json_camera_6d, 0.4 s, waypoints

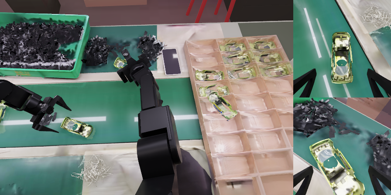R -76 -155 851, -36 -45 82, 82 -58 4, 99. L -329 88 710, 64 52 57, -35 85 -38, 92. Camera 748, 0 -42 -91
{"right": {"position": [-0.076, -0.155, 0.851], "rotation": [-0.453, -0.684, -0.572, 0.817, -0.575, 0.040], "gripper": 0.099}, "left": {"position": [-0.329, 0.088, 0.710], "rotation": [0.688, -0.044, -0.724, -0.349, 0.855, -0.383], "gripper": 0.092}}

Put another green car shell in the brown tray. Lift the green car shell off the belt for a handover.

{"right": {"position": [-0.074, -0.146, 0.869], "rotation": [-0.456, -0.693, -0.559, 0.818, -0.574, 0.044], "gripper": 0.099}, "left": {"position": [-0.317, 0.109, 0.746], "rotation": [0.695, -0.057, -0.716, -0.335, 0.856, -0.394], "gripper": 0.085}}
